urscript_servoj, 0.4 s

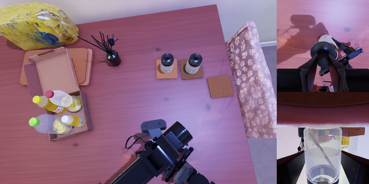R joints 49 103 14 75 0 0, 245 -22 49, 63 73 -25, -76 66 0, 62. L joints -50 124 128 -94 1 -60, 264 -7 169, 0 0 -100, 19 -98 0, 22. Camera 298 -5 851, 25 12 -96, 1 -99 -12
servoj([0.8481, 1.8040, 0.2396, 1.3036, -0.0011, 0.0065]) # right
rq_move(75) # right
servoj([-0.8749, 2.1672, 2.2333, -1.6344, 0.0193, -1.0392]) # left
rq_move(193) # left

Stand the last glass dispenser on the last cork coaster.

servoj([0.8529, 1.8028, 0.2405, 1.3093, 0.0020, 0.0121]) # right
rq_move(195) # right
servoj([-0.9145, 2.1753, 2.2449, -1.6425, 0.0258, -1.0492]) # left
rq_move(255) # left
